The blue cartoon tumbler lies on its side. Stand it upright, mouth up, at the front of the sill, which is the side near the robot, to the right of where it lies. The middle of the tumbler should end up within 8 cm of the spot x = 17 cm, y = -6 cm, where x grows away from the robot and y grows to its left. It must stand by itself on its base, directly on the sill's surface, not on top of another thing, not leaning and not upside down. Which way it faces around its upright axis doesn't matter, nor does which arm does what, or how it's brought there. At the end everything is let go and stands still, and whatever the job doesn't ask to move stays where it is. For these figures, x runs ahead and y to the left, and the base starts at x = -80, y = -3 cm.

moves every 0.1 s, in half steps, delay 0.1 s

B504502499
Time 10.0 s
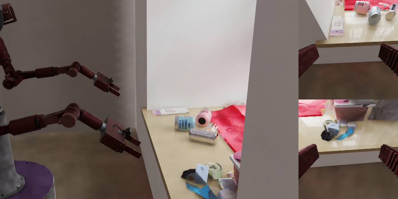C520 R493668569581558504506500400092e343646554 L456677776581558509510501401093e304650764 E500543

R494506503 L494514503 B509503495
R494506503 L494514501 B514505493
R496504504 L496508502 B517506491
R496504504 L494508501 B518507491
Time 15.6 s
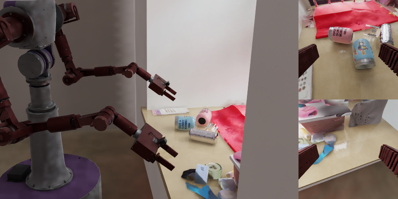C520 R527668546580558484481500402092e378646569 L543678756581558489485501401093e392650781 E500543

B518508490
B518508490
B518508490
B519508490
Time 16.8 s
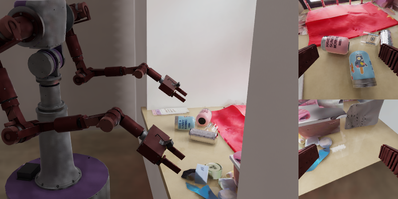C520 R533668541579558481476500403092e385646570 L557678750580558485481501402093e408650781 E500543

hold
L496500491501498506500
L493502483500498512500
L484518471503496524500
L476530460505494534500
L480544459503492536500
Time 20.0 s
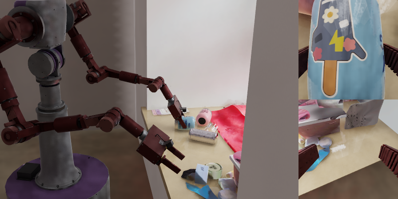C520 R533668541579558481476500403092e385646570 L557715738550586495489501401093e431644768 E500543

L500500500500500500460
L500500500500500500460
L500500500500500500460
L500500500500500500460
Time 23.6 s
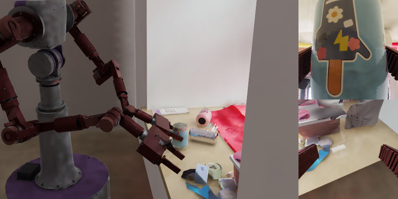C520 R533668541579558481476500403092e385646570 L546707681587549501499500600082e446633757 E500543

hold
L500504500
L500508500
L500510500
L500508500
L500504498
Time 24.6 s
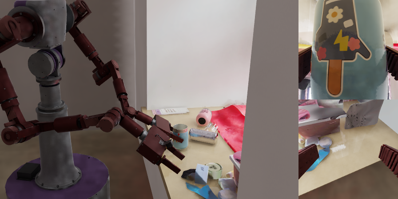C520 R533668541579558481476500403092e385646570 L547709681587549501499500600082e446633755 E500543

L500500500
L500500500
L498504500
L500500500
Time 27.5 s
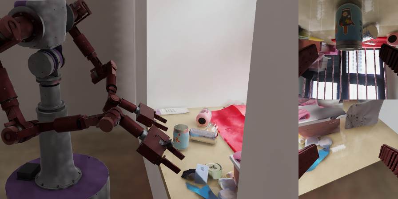C520 R533668541579558481476500403092e385646570 L526691680587549500499501600094e442637767 E500543

hold
hold
hold
hold
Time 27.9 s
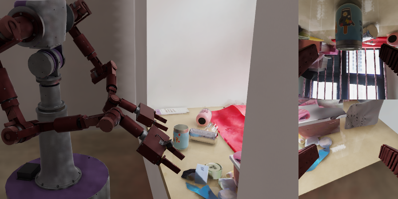C520 R533668541579558481476500403092e385646570 L526691680587549500499501600094e442637767 E500543

hold
hold
hold
hold
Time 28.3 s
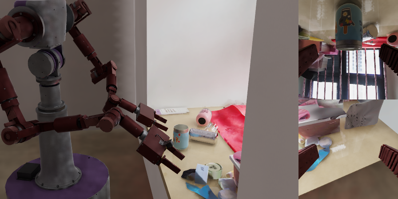C520 R533668541579558481476500403092e385646570 L526691680587549500499501600094e442637767 E500543

done
